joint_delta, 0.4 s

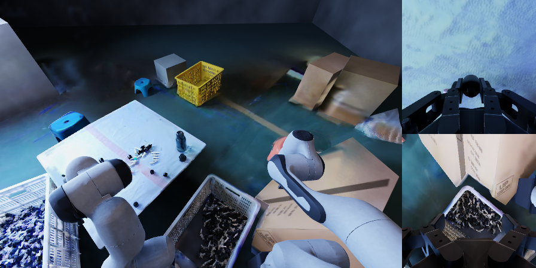R joints 1 -42 1 -154 -1 112 44, 326 -299 311, 0 -3 -100, -100 -5 0, 85. L joints 19 20 27 -137 -21 153 39, 324 681 52, 0 -1 -100, -34 -94 0, 24. Camera -89 80 1114, 67 -1 -74, -2 -100 -1

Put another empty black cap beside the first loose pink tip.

R500500500500500500500501 L518543477519472520519476
